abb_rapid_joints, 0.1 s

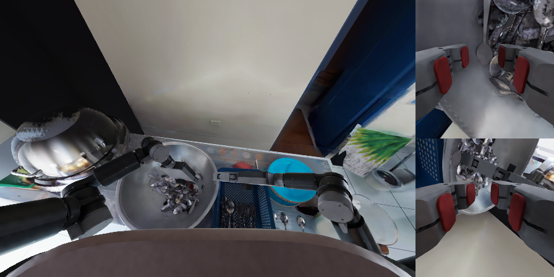R joints -102 93 -134 134 12 -79 37, 363 -47 254, 31 72 -61, -19 68 71, 34. L joints -119 -105 138 -54 -33 71 156, 375 64 72, -9 -40 -91, 34 85 -41, 59. Torso joints 227. Base. Head 0 50. Camera 78 0 892, 63 0 -77, 0 -100 0
T_ROB_R: MoveAbsJ [-102.3,92.6,-133.9,133.9,11.6,-79.3,36.8], vmax, fine, tool0;
T_ROB_R: g_MoveTo 33.9;
T_ROB_L: MoveAbsJ [-119.2,-104.8,138.1,-54.3,-33.1,71.4,156.0], vmax, fine, tool0;
T_ROB_L: g_MoveTo 59.2;
Set_torso [227.1];
Set_base [0.0,0.0,0.0];
Set_head [0.0,50.3];

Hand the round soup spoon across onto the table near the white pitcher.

T_ROB_R: g_MoveTo 29.9;
T_ROB_L: g_MoveTo 53.8;
Set_base [-0.3,0.0,0.0];
